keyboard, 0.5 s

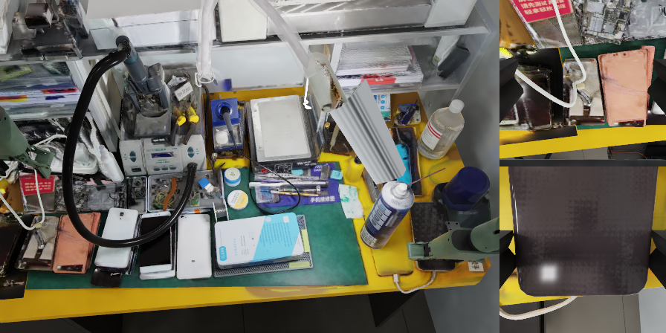R 401 907 329, 0 98 20, 100 1 -5, 75. L -457 764 455, 0 100 2, 100 0 -7, 75. Camera 941, 0 85 52, 100 0 0

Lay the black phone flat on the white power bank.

R> a2 f4 w2 x9
